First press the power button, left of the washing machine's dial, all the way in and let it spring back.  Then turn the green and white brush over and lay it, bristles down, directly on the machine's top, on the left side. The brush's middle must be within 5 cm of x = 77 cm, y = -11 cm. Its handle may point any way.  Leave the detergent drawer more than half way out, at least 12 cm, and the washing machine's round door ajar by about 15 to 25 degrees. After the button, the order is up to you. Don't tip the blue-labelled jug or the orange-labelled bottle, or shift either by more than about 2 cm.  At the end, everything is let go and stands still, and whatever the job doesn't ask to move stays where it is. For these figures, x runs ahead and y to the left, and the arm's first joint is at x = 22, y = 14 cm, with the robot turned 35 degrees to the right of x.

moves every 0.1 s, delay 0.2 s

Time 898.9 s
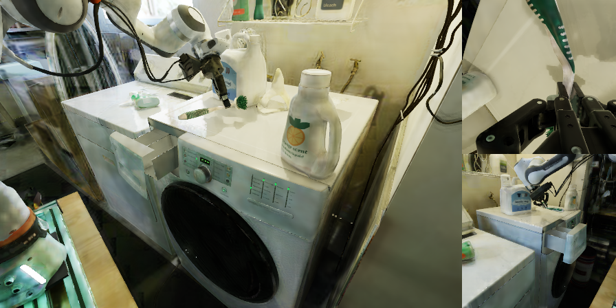C534 R499573436535576445493561579011e415491374

hold
hold
hold
hold
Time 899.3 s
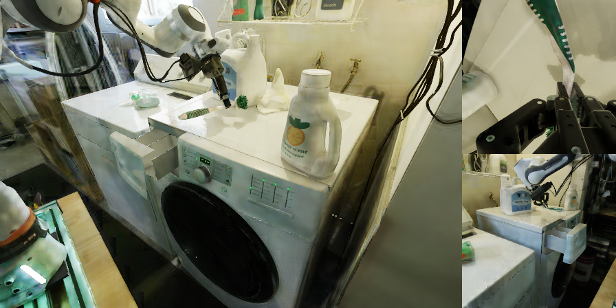C534 R500573435535576445493561579011e415491374

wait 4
R497498503507501502490
R493495506515502504490
R492491509521502505490
R491485506524502506490
R489483504525502506490
R486483503525502506490
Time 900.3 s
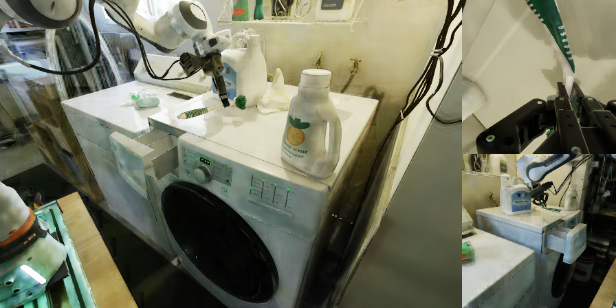C534 R498573439529584455492549587011e414488372

R485485503525501506490
R484486504525501506490
R484488504524501505490
R484490503524502505490
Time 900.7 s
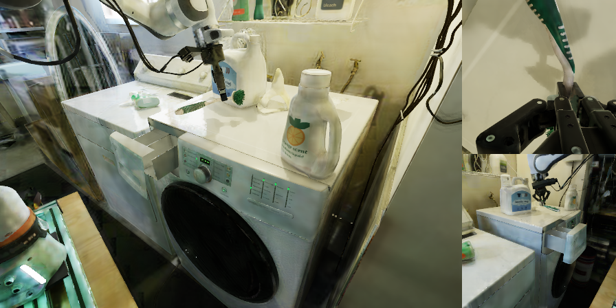C534 R496569442521595478492524597011e411482363

R483492503524502505490
R483494503524502505490
R483496503524502505490
R484498503524502505490
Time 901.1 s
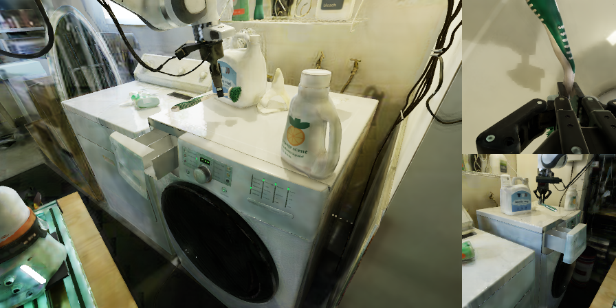C534 R493566446512599503494497600011e405476356

R484500503523502505490
R485502503523502504490
R485504504523503504490
R485505504523503504490
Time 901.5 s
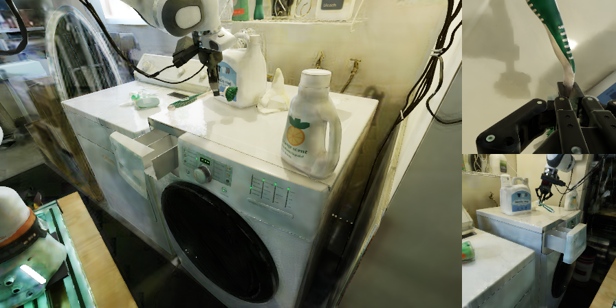C534 R489566449504596529498471596011e401473352

R485508503523503504490
R486509503522503504490
R486510503522503504490
R487510504522503504490
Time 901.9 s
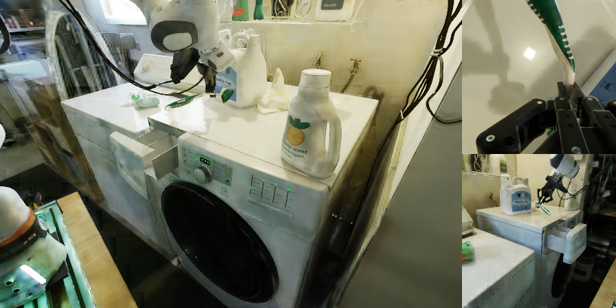C534 R485568452498585553504447585011e398472350

R487510505522503505490
R488511506522503505490
R490514506520503505490
R491515505517501505490
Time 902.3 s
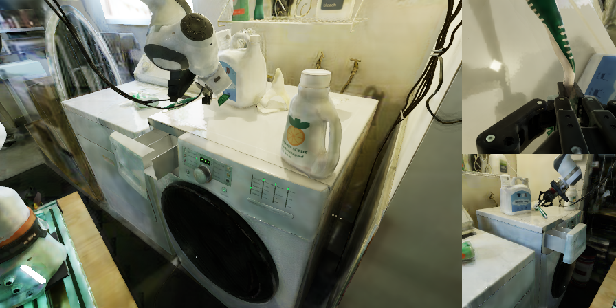C534 R482571454496569573511428569011e398472350

R493514504514500504490
R495508504509500503490
R497506503506500502490
R497504503504499501490
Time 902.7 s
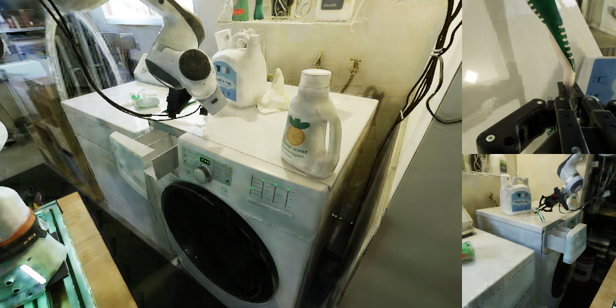C534 R480576455495555583516418555011e401473350

R496505503504499501490
R496507502504499501490
R497507501503499501490
R497508500
